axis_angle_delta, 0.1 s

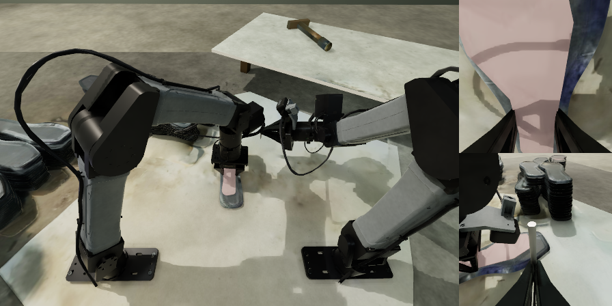R 348 -111 108, 33 89 -32, 94 -35 -2, 4. L 254 -1 23, -3 1 -100, -7 -100 -1, 41. Camera -85 4 548, 62 -1 -79, -1 -100 0

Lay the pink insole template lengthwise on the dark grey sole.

right position: 0.0 0.0 0.0; rotation: 0.49 -0.27 0.83 0.1; gripper: 0.0
left position: 0.7 -1.7 2.5; rotation: -0.83 -0.50 -0.22 4.4; gripper: 3.5
